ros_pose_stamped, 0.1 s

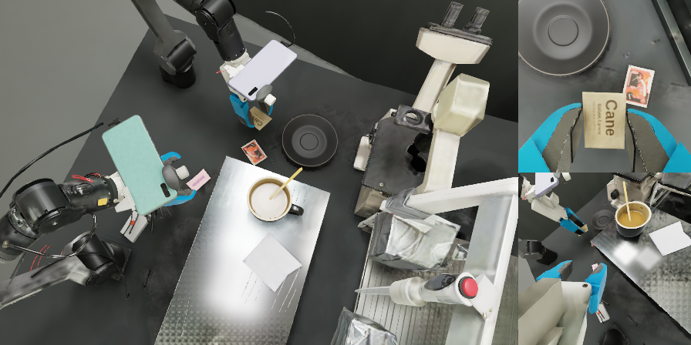R 149 -66 214, 34 49 -81, 61 -76 -21, 67. L 257 168 91, 34 -18 -92, -47 -88 0, 43. Camera 372 -244 1014, -7 27 -96, 96 26 0
right_pose: {position: {x: 0.1493, y: -0.0662, z: 0.2139}, orientation: {x: -0.906, y: -0.285, z: -0.246, w: 0.192}}
right_gripper: {position: 0.0668}
left_pose: {position: {x: 0.2569, y: 0.1676, z: 0.0908}, orientation: {x: 0.951, y: -0.236, z: 0.192, w: 0.049}}
left_gripper: {position: 0.0428}

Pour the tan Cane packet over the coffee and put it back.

right_pose: {position: {x: 0.1494, y: -0.0663, z: 0.2139}, orientation: {x: -0.906, y: -0.285, z: -0.246, w: 0.191}}
right_gripper: {position: 0.0663}
left_pose: {position: {x: 0.2341, y: 0.1976, z: 0.0404}, orientation: {x: 0.964, y: -0.244, z: 0.107, w: 0.025}}
left_gripper: {position: 0.0396}
